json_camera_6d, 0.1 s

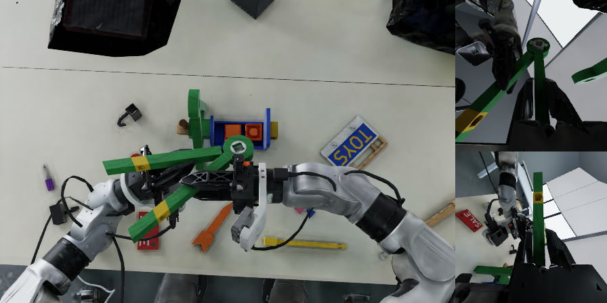R -54 49 613, -100 0 6, -5 -57 -82, 18. L -58 12 646, 82 -43 -38, -15 -80 58, 16. Camera 834, 0 -24 -97
{"right": {"position": [-0.054, 0.049, 0.613], "rotation": [-0.035, 0.823, -0.567, -0.046, -0.568, -0.822], "gripper": 0.018}, "left": {"position": [-0.058, 0.012, 0.646], "rotation": [0.557, 0.416, 0.719, -0.151, -0.800, 0.580], "gripper": 0.016}}

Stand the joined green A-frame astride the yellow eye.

{"right": {"position": [-0.055, 0.049, 0.613], "rotation": [-0.035, 0.826, -0.563, -0.046, -0.564, -0.824], "gripper": 0.000}, "left": {"position": [-0.058, 0.012, 0.646], "rotation": [0.555, 0.415, 0.721, -0.152, -0.801, 0.579], "gripper": 0.000}}
